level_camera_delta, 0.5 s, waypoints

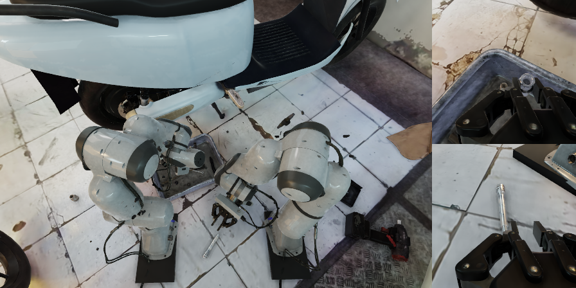R -13 1149 173, -51 61 -61, -77 0 64, 32. L -293 1127 538, -62 68 39, 54 2 84, 26. Camera 1208, -1 88 47, 100 1 0

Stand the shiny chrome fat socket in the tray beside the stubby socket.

R514502476500493499499 L508526499498506495474
